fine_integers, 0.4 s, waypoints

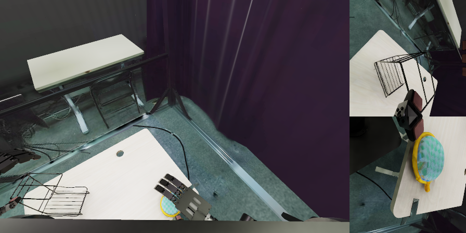R 329 9 35, -20 92 -34, 97 15 -17, 117, tips -37 85 167, 70 210 227, 66 239 202, 64 257 170. L 330 636 305, 30 -89 -34, -92 -37 16, 118, tips -33 -92 163, 55 -218 212, 51 -244 186, 47 -261 153. Base. Camera 109 0 982, 67 2 -74, 1 -100 -1
32867,850,3503,-13898,-14341,-7770,11700,-3701,8454,16692,6968,21047,22689,6593,23856,20248,6370,25707,16969,33001,63596,30545,18006,-10731,11182,11766,-3341,-9204,16305,5528,-21803,21151,5092,-24407,18583,4653,-26131,15320,0,0,0

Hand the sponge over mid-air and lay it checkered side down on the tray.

32833,796,3001,-13898,-14341,-7770,11700,-3741,8447,16678,6960,21046,22688,6487,23827,20230,6351,25697,16963,32962,63590,30392,18017,-10725,11143,11771,-3336,-9237,16246,5590,-21819,21157,5144,-24420,18587,4676,-26137,15321,-14,3,-7
